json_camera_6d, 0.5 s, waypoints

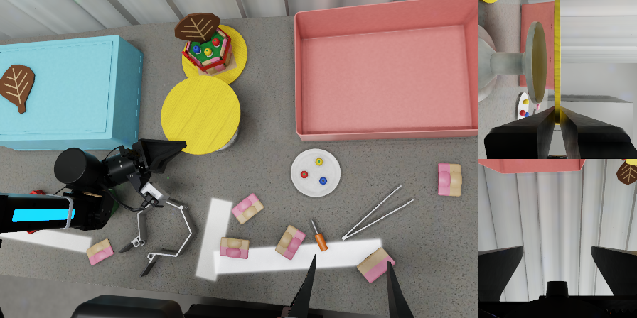R 136 132 416, 9 -98 20, -98 -5 20, 84. L -111 -26 652, 94 -34 -9, -15 -15 -98, 5. Camera 726, -21 -13 -97
{"right": {"position": [0.136, 0.132, 0.416], "rotation": [0.181, 0.216, 0.960, -0.980, -0.048, 0.195], "gripper": 0.084}, "left": {"position": [-0.111, -0.026, 0.652], "rotation": [-0.318, -0.928, 0.193, -0.148, -0.152, -0.977], "gripper": 0.005}}

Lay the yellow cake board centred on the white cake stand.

{"right": {"position": [0.136, 0.132, 0.416], "rotation": [0.180, 0.216, 0.960, -0.980, -0.048, 0.195], "gripper": 0.084}, "left": {"position": [-0.109, -0.023, 0.665], "rotation": [-0.316, -0.927, 0.201, -0.146, -0.162, -0.976], "gripper": 0.000}}
